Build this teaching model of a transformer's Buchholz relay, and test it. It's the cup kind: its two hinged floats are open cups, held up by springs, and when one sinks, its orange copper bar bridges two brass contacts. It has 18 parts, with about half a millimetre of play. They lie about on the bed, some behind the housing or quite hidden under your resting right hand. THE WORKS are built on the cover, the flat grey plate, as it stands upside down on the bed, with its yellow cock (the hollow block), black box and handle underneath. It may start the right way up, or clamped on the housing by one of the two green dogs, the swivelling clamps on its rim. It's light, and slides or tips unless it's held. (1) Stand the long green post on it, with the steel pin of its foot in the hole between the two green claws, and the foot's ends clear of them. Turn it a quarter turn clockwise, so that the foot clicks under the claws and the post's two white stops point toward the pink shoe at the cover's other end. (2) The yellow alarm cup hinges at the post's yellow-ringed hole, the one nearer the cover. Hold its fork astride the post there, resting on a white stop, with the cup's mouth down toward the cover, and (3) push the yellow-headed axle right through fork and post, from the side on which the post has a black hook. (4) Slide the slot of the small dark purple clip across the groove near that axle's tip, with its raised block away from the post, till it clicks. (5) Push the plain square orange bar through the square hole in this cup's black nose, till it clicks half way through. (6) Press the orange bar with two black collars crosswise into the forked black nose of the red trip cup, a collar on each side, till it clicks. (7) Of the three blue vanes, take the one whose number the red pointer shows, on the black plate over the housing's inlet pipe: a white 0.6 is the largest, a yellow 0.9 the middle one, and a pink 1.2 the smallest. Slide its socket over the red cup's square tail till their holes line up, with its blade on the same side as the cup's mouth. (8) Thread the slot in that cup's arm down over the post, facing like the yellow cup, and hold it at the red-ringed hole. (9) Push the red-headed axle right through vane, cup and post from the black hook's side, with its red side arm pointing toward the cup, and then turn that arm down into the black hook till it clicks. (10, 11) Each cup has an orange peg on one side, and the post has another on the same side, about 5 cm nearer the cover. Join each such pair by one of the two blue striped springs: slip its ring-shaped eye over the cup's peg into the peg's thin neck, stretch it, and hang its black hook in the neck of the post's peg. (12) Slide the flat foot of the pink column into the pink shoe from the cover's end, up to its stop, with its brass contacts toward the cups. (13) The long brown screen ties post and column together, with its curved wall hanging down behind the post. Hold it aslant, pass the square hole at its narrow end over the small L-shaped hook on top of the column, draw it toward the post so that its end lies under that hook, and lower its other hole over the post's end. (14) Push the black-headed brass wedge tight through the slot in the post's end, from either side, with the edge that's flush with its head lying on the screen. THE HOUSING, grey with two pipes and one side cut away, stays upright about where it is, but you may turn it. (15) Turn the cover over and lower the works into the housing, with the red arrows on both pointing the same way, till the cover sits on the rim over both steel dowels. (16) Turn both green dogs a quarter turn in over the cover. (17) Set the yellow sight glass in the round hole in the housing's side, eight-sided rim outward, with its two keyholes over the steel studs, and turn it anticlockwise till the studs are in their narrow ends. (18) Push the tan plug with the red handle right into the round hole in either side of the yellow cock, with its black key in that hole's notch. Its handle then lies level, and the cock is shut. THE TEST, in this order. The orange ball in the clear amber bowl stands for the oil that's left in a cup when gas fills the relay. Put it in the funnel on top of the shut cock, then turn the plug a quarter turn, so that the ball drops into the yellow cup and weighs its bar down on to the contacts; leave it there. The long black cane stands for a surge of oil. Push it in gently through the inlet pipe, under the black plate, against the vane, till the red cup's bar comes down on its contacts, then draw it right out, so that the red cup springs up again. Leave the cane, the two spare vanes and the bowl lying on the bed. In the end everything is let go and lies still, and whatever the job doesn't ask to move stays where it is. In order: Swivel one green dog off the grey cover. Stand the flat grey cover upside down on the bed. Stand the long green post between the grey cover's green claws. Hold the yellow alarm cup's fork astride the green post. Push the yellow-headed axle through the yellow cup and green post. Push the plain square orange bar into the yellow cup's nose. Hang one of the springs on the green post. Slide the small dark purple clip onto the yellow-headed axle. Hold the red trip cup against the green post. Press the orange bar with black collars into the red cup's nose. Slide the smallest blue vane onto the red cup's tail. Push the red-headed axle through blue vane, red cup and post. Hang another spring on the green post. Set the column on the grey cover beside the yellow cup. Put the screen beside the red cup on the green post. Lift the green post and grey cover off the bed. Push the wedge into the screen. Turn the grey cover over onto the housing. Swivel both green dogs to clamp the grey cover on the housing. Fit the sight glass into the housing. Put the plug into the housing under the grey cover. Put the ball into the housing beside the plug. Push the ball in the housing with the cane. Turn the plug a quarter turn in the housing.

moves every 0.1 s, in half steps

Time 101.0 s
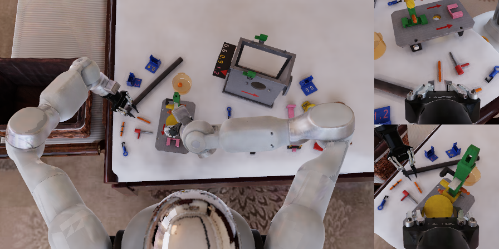C572 R492792346473587542585501553064e600701311 L453819362546587481458503409024e401705306

L499516496
L500516498
L498514498
L500514498
L500514498
